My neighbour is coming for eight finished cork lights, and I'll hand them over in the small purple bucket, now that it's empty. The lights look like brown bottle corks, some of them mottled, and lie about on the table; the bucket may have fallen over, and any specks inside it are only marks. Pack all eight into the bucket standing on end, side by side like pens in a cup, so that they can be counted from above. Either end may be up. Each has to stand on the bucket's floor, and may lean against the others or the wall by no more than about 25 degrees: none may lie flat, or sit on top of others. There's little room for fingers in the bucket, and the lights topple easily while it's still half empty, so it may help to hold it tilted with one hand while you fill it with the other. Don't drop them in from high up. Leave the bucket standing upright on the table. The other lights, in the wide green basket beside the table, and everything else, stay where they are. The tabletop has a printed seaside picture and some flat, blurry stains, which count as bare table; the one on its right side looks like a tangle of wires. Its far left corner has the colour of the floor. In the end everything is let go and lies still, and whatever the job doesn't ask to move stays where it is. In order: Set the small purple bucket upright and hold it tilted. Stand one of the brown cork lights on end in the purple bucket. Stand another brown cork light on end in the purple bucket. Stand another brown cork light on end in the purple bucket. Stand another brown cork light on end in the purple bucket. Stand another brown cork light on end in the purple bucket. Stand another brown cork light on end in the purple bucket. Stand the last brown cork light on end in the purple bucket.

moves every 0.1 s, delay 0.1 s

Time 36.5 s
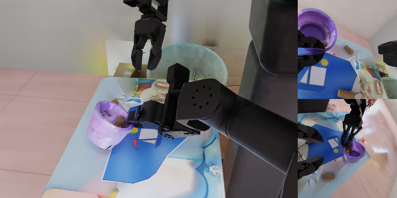C536 R496615443488572432415528545040e559519524 L486636407444560557580558518007e566567307

R531523524492480510500
R532527524492481510500
R535531518492481511500
R537536517492481511500
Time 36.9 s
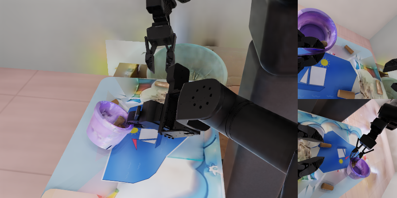C536 R509623451499561421402515513040e562524522 L486636407444560557580558518007e566567307

R535534514493483508500
R530532513495485507500
R520523509497490506500
R513517507498494504500
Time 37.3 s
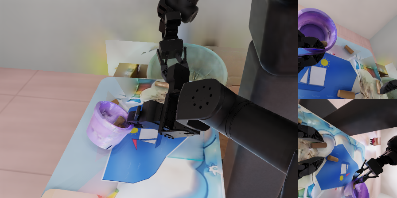C536 R523635455512553416401502487040e558538515 L486636407444560557580558518007e566567307

R505508504499497502500
R500504502
hold
R498500499
